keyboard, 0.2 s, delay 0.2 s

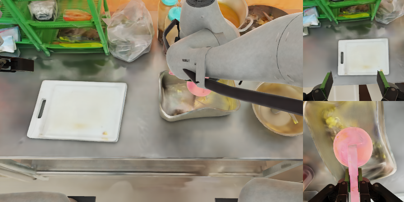R 119 766 466, 5 100 -1, -21 0 -98, 17. L -360 523 353, 0 87 49, 100 3 -5, 87. Camera 924, -2 90 43, 100 2 0

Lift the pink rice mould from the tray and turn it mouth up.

R> a17 r3 w3 i7 q7 j5 x17 L> d9 f7 w3 k1 l4 x38
